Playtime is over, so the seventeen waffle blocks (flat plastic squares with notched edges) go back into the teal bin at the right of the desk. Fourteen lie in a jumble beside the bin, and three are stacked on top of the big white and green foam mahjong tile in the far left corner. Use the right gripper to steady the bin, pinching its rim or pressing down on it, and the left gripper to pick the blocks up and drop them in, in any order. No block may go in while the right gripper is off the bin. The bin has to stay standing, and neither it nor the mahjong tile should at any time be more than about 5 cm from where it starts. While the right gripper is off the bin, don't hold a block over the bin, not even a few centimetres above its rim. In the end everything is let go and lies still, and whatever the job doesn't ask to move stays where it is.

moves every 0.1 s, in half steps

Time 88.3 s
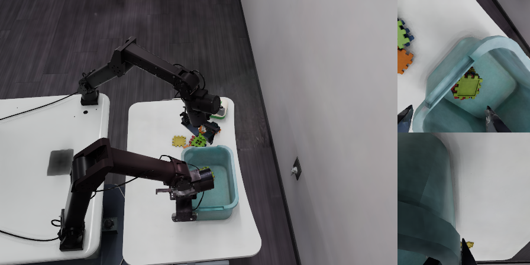C552 R487773400498591540400499496014 L506759447521597489571477434067

L468530635512474530500
L473562600510474527500
L481594570509474524500
L486600531508480521500
L492590509506484517500
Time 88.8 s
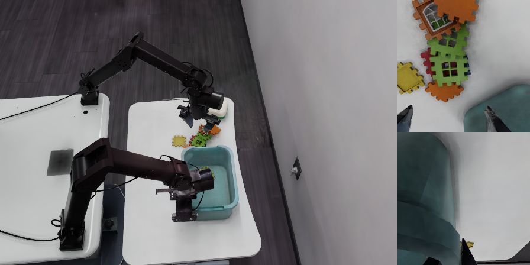C552 R487773400498591540400499496014 L502775466504600498585496448067

L493562500504488512500
L496542500505492508500
L497522501502496504500
L495514501
L495510501
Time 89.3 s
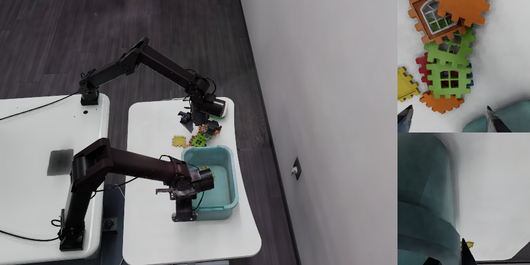C552 R487773400498591540400499496014 L502781466501600499588499452067

L492508502
L492508502
L492508502
L493508503
L493506503
L496504502
hold
